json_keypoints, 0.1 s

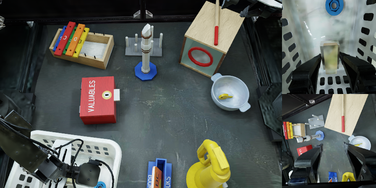R 148 -211 332, 43 24 -87, -19 -92 -35, 45. L -184 234 51, -2 -3 -100, -99 16 1, 38. Camera -296 21 770, 45 -1 -89, -2 -100 -1
{"right": {"points": [96.2, -240.3, 435.9, 153.9, -181.1, 343.0, 141.7, -241.1, 320.2]}, "left": {"points": [-182.4, 237.6, 170.5, -213.1, 238.6, 50.9, -155.7, 229.5, 50.2]}}

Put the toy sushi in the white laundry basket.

{"right": {"points": [96.1, -240.5, 435.6, 153.8, -181.2, 342.8, 141.7, -241.1, 319.9]}, "left": {"points": [-180.2, 240.5, 153.5, -189.6, 241.0, 33.4, -169.9, 237.8, 33.6]}}
